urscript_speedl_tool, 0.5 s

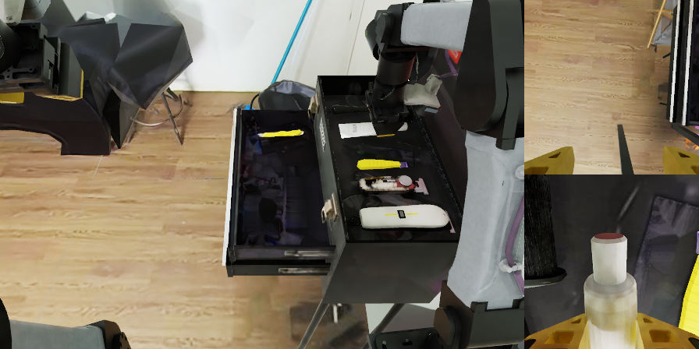R 254 510 539, 15 99 9, 2 9 -100, 23. L -260 257 331, -4 90 44, 100 0 8, 52. Camera 563, 0 78 62, 100 0 0

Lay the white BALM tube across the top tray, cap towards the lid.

speedl(in_tool([-0.002, 0.002, 0.019, -0.01, 0.00, 0.00]), a=5) # right
rq_move(205) # right
speedl(in_tool([0.000, 0.000, 0.000, 0.00, 0.00, 0.00]), a=5) # left
rq_move(111) # left
